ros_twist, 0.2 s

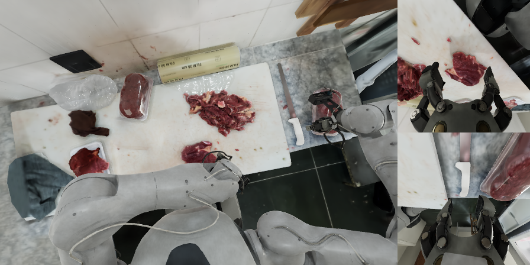R 264 -577 107, 0 0 -100, 0 -100 0, 55. L 198 -137 67, 0 -3 -100, -62 78 -2, 97. Camera 311 -92 782, 7 -2 -100, -25 -97 0

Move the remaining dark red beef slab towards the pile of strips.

right_twist: {linear: {x: 0.000, y: 0.000, z: 0.000}, angular: {x: 0.00, y: 0.00, z: 0.00}}
right_gripper: {position: 0.056}
left_twist: {linear: {x: 0.000, y: -0.001, z: 0.187}, angular: {x: 0.00, y: 0.00, z: 0.00}}
left_gripper: {position: 0.097}
